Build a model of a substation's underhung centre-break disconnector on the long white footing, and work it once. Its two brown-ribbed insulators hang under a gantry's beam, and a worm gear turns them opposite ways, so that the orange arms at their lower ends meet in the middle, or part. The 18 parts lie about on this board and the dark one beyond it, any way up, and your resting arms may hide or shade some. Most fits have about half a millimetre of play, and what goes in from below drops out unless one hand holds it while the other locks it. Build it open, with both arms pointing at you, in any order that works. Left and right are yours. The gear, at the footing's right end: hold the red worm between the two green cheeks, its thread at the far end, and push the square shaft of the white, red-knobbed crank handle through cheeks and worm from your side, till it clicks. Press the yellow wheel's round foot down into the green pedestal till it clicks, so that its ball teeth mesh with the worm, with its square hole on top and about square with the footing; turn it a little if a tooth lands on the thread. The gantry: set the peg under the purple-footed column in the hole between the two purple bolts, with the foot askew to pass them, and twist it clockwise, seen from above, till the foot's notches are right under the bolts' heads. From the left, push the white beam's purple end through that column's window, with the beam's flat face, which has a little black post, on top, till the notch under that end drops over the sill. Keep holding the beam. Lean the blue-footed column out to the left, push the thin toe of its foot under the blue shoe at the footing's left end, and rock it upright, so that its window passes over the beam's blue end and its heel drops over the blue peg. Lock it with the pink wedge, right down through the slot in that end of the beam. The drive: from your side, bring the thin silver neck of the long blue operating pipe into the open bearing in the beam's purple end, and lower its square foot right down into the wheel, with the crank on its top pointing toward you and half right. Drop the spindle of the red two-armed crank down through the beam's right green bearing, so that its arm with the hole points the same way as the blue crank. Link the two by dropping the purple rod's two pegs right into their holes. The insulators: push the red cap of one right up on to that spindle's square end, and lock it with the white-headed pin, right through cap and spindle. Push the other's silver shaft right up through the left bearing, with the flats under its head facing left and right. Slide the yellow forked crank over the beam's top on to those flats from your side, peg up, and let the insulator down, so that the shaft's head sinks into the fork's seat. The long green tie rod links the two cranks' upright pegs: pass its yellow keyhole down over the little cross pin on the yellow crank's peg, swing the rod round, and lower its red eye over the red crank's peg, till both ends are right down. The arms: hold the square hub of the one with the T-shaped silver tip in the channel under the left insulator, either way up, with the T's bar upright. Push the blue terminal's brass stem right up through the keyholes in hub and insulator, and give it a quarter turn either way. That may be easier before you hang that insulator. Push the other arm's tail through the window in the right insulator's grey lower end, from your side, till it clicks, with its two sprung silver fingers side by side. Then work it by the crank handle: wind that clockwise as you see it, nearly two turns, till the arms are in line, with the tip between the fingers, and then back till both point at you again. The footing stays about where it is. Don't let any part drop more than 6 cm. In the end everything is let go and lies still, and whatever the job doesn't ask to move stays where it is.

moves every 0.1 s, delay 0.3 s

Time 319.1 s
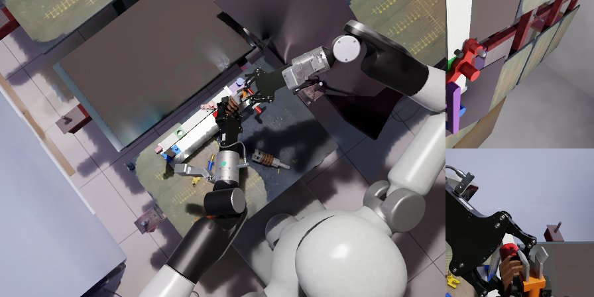C586 R513731302412533467458476587016e644726295 L506741299505531595442423528038e463698172

R500503501
R500503501
R500503501
R500502501
R500502501
hold
hold
L500500500500500500508
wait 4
L500500500497496502500
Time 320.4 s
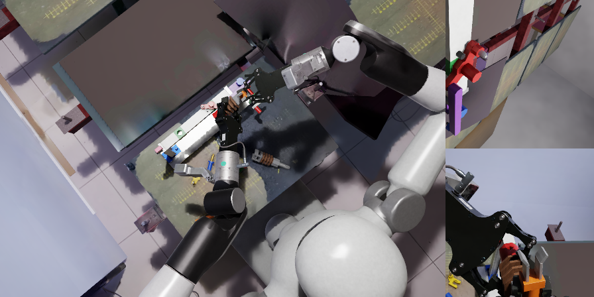C586 R513731302412533467458476587016e643726295 L506741299505531595442423528038e463697173

L499500500494491503500
L499498501493489504500
R501498500 L500498501493490505500
R501498499 L500498501493490505500
R501498499 L500498501492490504500
R500498499 L500498501492490504500
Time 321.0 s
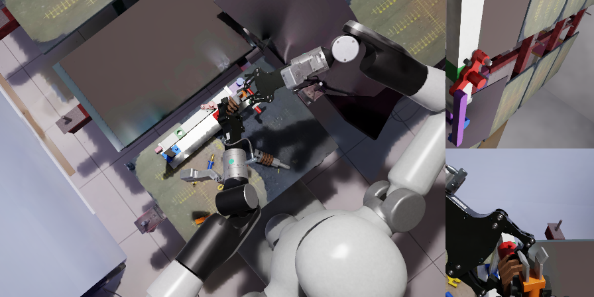C586 R513732302412534467458476588016e643726295 L505742299490540591442423528039e468693178

R500498498 L500498501493490504500
R500498498 L499498501493490505500
R500498498 L499499501493490505500
R500498498 L500499501496494503500
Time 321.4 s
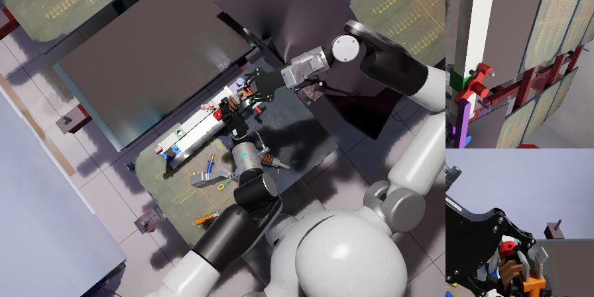C586 R513732303412534467459476588016e644726295 L505742299474550583442424528039e476687184

R500498497 L500498502
R500498497
R500498497
R500498497
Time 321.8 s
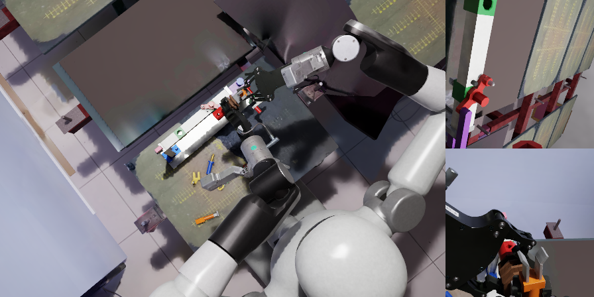C586 R513732303412534468459476588016e644726295 L505742299465554577443423528039e483684189

R500498497
R500498497
R500499497
R500499497
R500499497
R500500497
R500500498
R500500498
R500500498
R500500498
R500500498
R500500498
R500500498
hold
L500500500500500500490
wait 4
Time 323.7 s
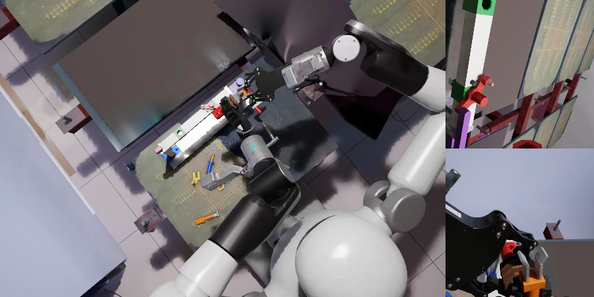C586 R513731303412533468459476588016e644726295 L505741299465554577443423528038e483684189

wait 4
R500500499500499500514
R500500499500499500512
R500500499500500500509
R499500502 L501502499
R499500502 L501502499
R500500503 L501502499
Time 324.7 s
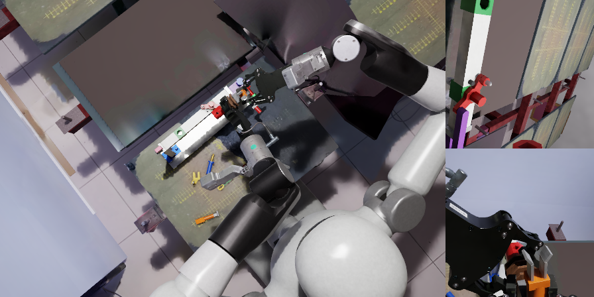C586 R513731302412533466457476587027e644726295 L505741299465553577443423527038e483684189

R500499503 L501502499
R510496506 L501502499
R520492511 L501502499
R526491515502500501500 L498501499
R525494517504499501500 L497500499
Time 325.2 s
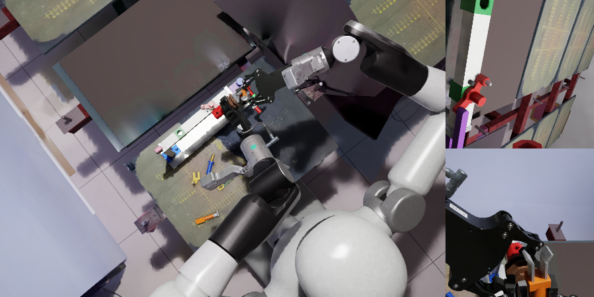C586 R514731302412534466457476587028e645727295 L506741299465553577443423528038e483684189

R517506518509496500500
R509519516514492499500
R505526514515490498500
R505527515514490497500
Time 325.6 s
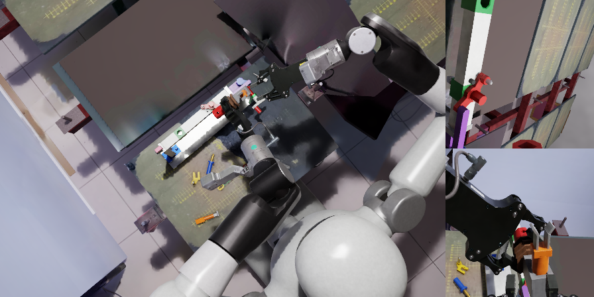C586 R524731305414536463452470583028e647728293 L505741299465553577443423527038e483684189

R505527515514491497500
R505527514515491498500
R505527514515490498500
R505527514514490497500
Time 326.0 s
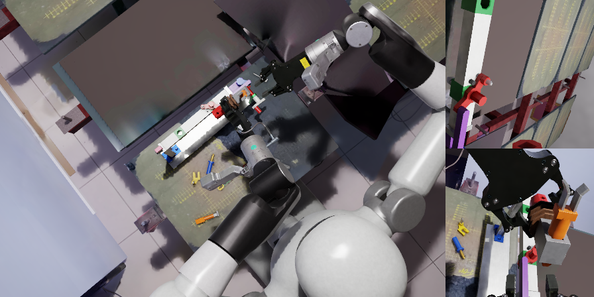C586 R527742309423548459438456565028e644727295 L505741299465553577443423527038e483684189

R505527514514490497500
R505527513514490498500
R505527513515490498500
R505527513515490498500
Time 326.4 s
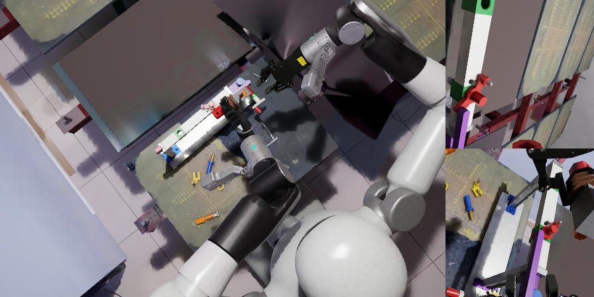C586 R530753313432560458427447542028e640726297 L505741299465553577443423528038e483684189

R505526513514490498500
R505526513514491497500
R505526512515490498500
R505526511515489498500
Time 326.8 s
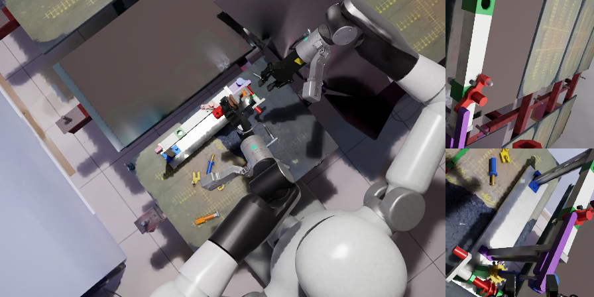C586 R532765317441571462420443517028e637726298 L505741299465553577443423528038e483684189

R506527511514490498500e496495500
R505526510514490498500e497495500
R506524512515489497500
R505523510514489498500
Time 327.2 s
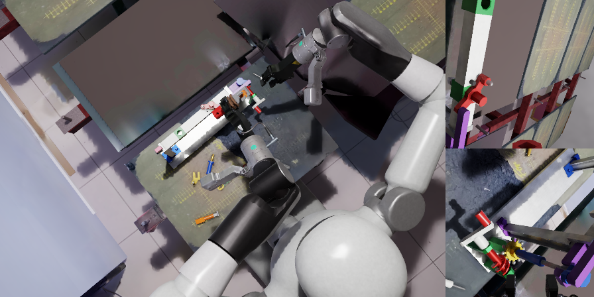C586 R535776321449581470417445491028e635726299 L505741299465553577443423528038e483684189

R505526510514489498500
R505526510514489498500
R506526509514489498500
R506526509514489498500
